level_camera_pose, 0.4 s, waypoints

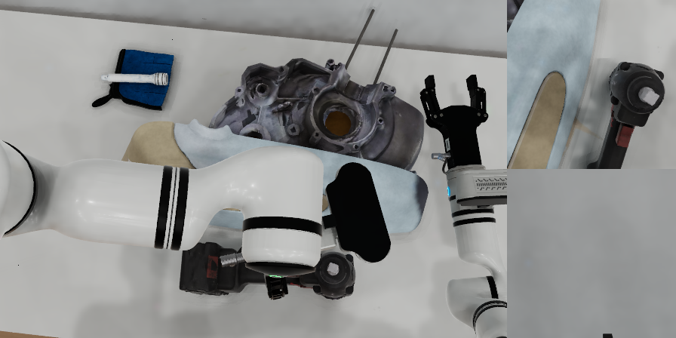R 310 770 363, -6 -2 100, 99 10 6, 62. L 21 718 79, 0 100 0, 21 0 -98, 53. Camera 934, 0 96 28, 100 0 0
R578692341494498600599510506062 L505680270500600500521500402053

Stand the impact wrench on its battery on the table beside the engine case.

L506710270500600500494500400054
